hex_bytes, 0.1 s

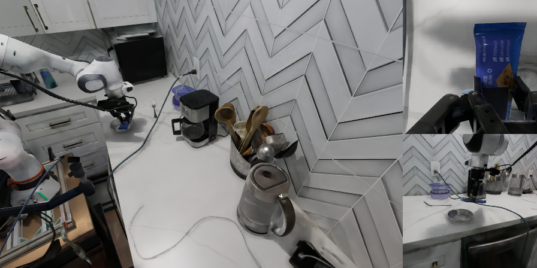R -412 649 864, -1 100 5, -100 -1 5, 35. Camera 745, 0 65 76, 100 0 0

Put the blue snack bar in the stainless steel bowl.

785876846800800800FFD
